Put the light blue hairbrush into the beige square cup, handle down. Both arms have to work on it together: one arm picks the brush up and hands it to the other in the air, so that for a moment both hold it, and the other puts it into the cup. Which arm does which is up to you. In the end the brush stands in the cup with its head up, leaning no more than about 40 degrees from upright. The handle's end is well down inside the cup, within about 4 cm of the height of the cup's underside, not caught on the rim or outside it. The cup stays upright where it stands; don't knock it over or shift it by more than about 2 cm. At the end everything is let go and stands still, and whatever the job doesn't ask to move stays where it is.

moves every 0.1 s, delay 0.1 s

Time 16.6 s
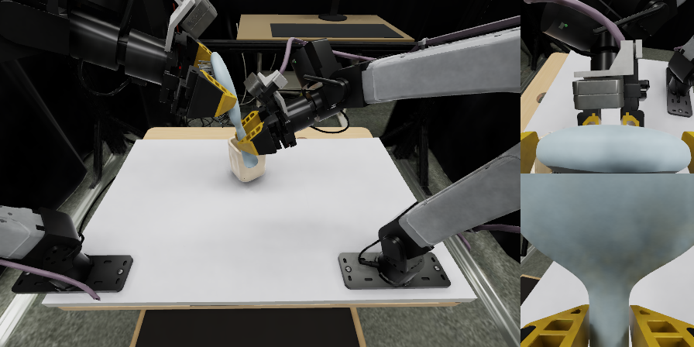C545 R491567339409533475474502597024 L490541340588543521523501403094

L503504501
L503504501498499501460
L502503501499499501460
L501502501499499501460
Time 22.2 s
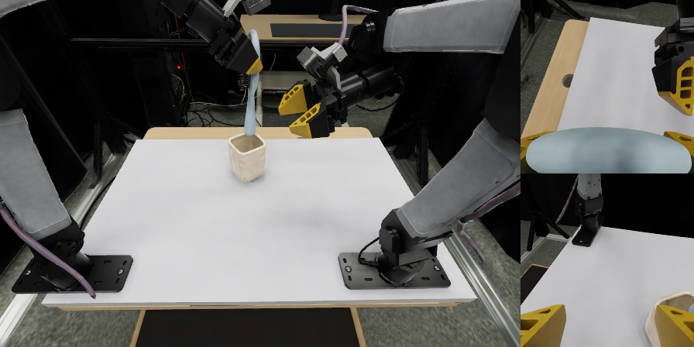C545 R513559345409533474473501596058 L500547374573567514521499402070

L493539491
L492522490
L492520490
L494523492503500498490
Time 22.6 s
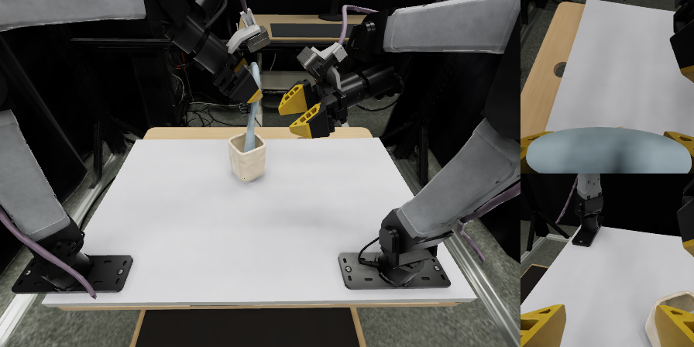C545 R513559345409533474473501596058 L500560374572568514521498402070

L494519492
L493522491
L495522493
L494520492
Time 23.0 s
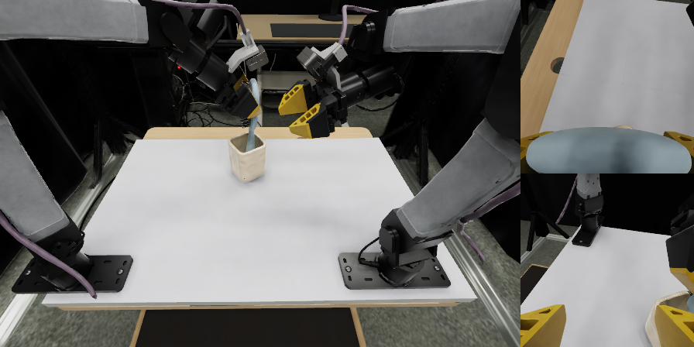C545 R513559345409533474473501596058 L499571374573567514521499402070

L494517492
L495508493
L496503494
L496499494
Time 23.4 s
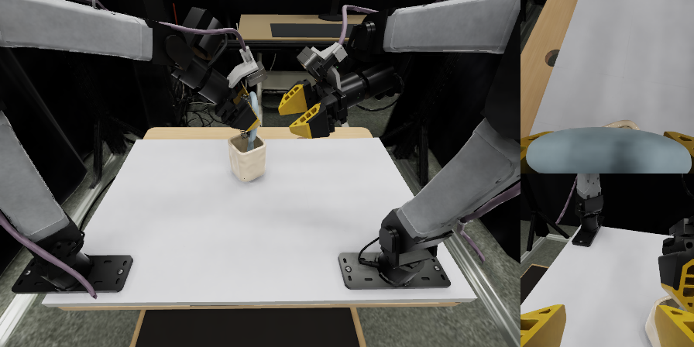C545 R513559345409533474473501596058 L499575373573567514521498402070

L496497494
L496497494
L496497494
L496497494501499500525
L497496495501499500525
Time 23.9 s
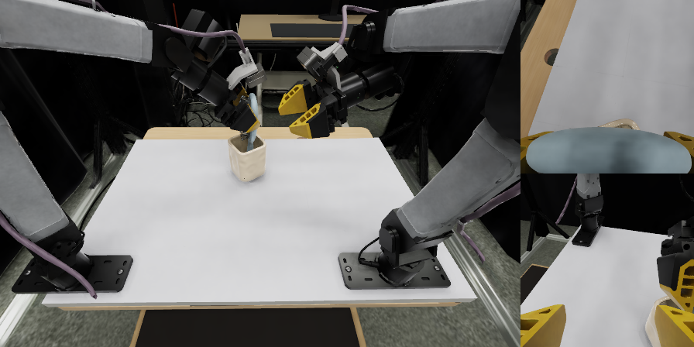C545 R513559345409533474473501596058 L498575372573567514521498402073

L498496497501500499521
L499501498
L499505499
L500504499
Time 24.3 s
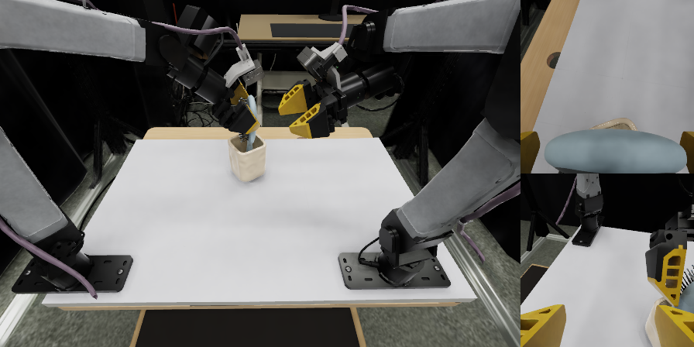C545 R513559345409533474473501596058 L498573372574566515520500402094

L490494498
L480486496
L469472494
L464461494503500498500
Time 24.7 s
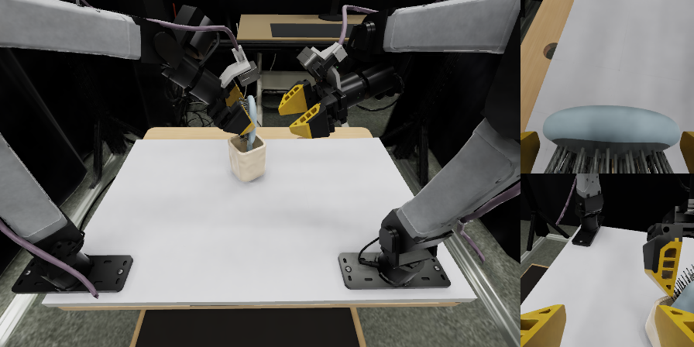C545 R513559345409533474473501596058 L490571369571569514523496403094

L467459495504502498500
L472460497505503497500
L486469502505503496500
L496478503505503496500
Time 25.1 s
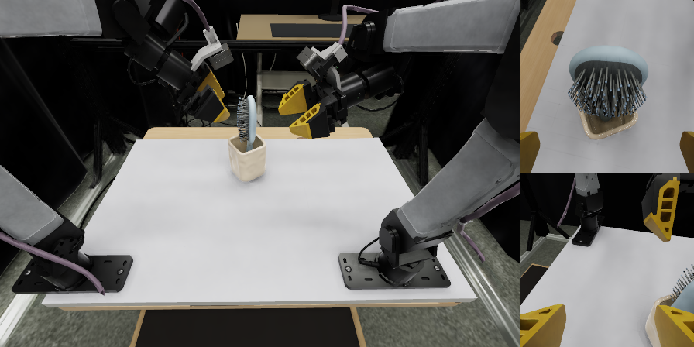C545 R513559345409533474473501596058 L481563368571569514523496403094

L502486502504503497500
L502489502503502498500
L501489503503501498500
L501490503
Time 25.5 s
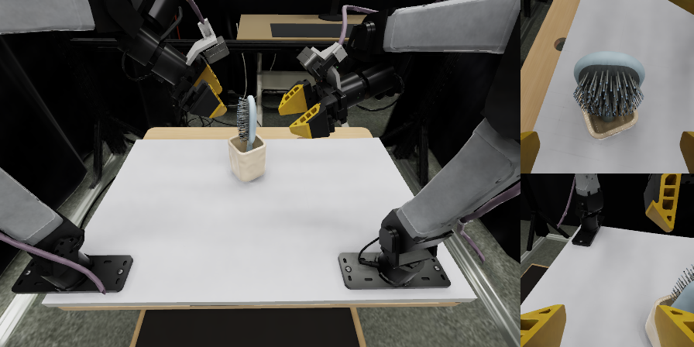C545 R513559345409533474473501596058 L481560368573567515521498402094

L500494502
L500497501
hold
hold
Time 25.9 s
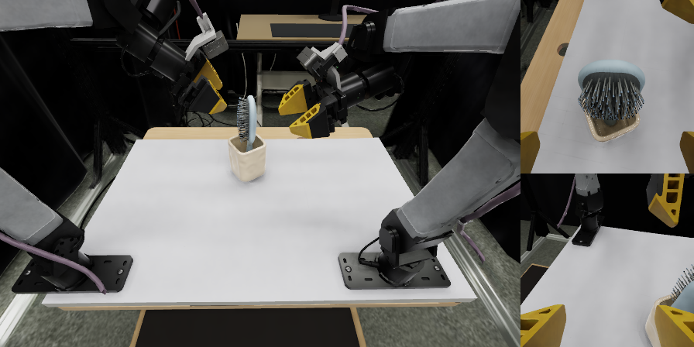C545 R513559345409533474473501596058 L481559368573566515521499402094

hold
hold
hold
hold
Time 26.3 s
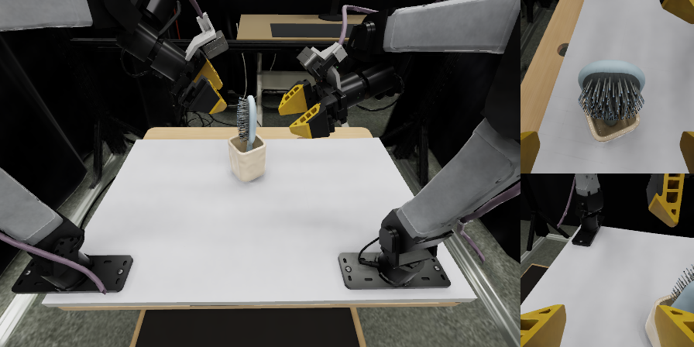C545 R513559345409533474473501596058 L481559368573566515521499402094

hold
hold
hold
hold
